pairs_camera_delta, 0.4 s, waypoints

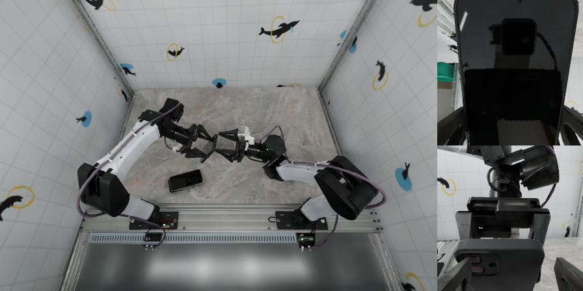R 5 -12 698, -98 -21 -1, 18 -86 47, 67. L -41 7 728, 83 39 40, 16 -85 49, 74. Camera 852, -4 -49 -87

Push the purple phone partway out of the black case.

R: position x=-3 y=-2 z=+1 rotation rx=+0.5 ry=+0.0 rz=+0.0 grip=-1 | L: position x=+0 y=+0 z=+0 rotation rx=+0.1 ry=+0.1 rz=+0.0 grip=-40
